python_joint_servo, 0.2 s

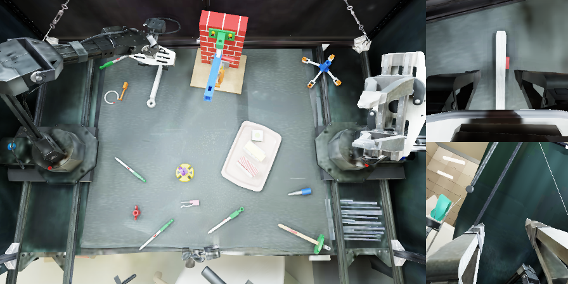R joints -13 -51 36 -60 -41 39, -72 -202 577, -42 76 49, 84 12 53, 41. L joints 44 19 16 14 43 -44, 324 178 33, 25 -3 -97, -20 -98 -2, 45. Camera -165 -10 877, 23 -1 -97, -1 -100 1
right.servo_j([-0.224, -0.885, 0.630, -1.052, -0.711, 0.685])
right.gripper.move(0.041)
left.servo_j([0.765, 0.339, 0.275, 0.241, 0.750, -0.775])
left.gripper.move(0.045)

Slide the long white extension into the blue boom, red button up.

right.servo_j([-0.223, -0.869, 0.622, -1.053, -0.702, 0.691])
right.gripper.move(0.042)
left.servo_j([0.767, 0.359, 0.285, 0.249, 0.727, -0.783])
left.gripper.move(0.046)
